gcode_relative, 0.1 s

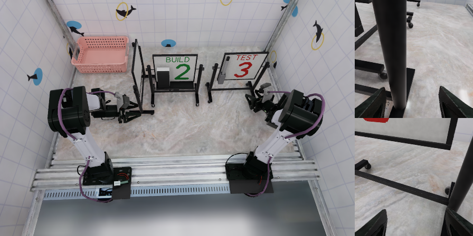R 364 -376 78, 87 41 -28, 42 -91 -2, 59. L 290 186 73, 18 -94 -28, -98 -20 6, 52. Camera -200 29 881, 48 -3 -88, -4 -100 2

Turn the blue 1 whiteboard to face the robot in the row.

T1 G91 G1 X0.0 Y0.0 Z0.0 A0.0 B0.0 C0.0 S58.4
T2 G91 G1 X0.1 Y-1.2 Z-0.4 A0.0 B0.0 C0.0 S47.3
